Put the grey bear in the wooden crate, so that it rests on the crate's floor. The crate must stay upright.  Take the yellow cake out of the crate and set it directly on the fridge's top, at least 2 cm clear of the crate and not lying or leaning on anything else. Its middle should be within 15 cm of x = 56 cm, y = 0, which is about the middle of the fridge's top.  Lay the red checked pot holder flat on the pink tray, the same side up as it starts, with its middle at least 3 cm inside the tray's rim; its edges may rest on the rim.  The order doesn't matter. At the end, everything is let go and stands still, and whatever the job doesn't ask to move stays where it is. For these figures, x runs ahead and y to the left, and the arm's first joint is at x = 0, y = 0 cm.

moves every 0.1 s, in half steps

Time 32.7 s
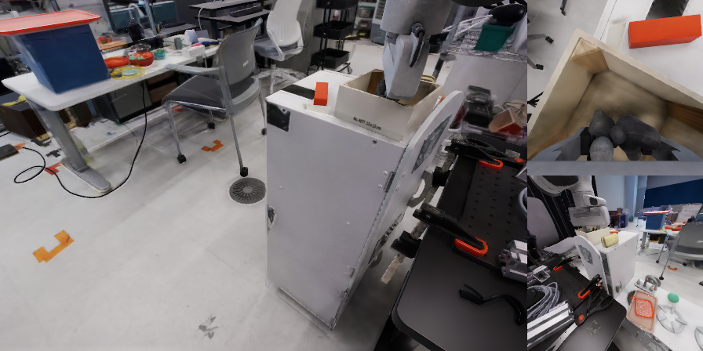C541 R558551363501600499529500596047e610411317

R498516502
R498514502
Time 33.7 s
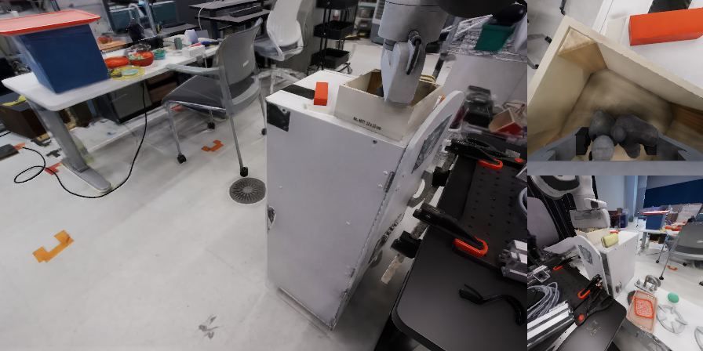C541 R557554364500600500529500596062e608412318

R500500500502500500514
hold
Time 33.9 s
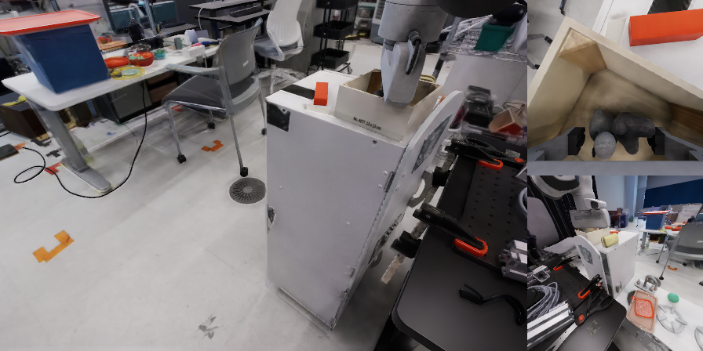C541 R557554364500600500529500596069e608412318

hold
hold
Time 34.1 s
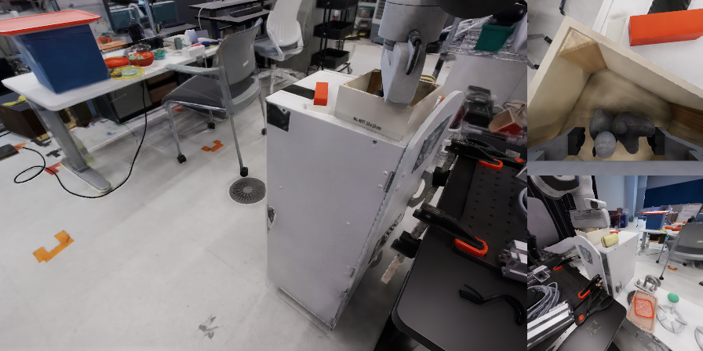C541 R557554364500600500529500596069e608412318

R500468500
R500436500
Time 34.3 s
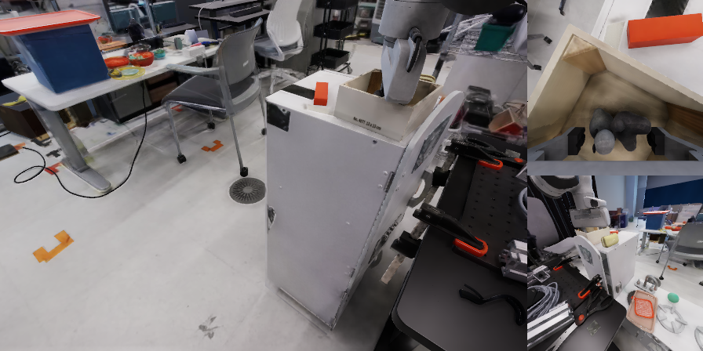C541 R557550364500600501529499596069e610410316

R502400498
R504392498
